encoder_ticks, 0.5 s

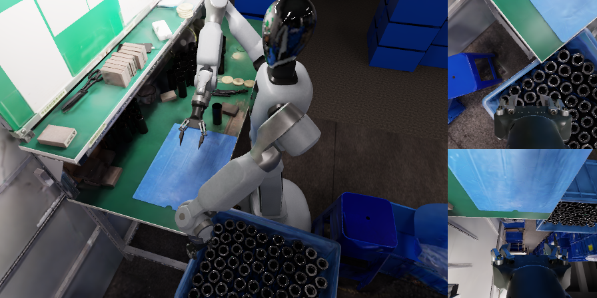R joints 66 66 -106 128 -67 -11 -4, 364 141 206, 25 83 -49, -96 29 0, 77. L joints 80 48 4 -99 -62 9 50, 317 548 85, 0 0 -100, -86 -52 0, 53. Camera 257 899 1093, -3 -64 -77, -100 5 0
2804,2798,840,3506,1290,1924,2001,77,2959,2595,2090,918,1342,2154,2612,53

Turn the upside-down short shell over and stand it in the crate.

done
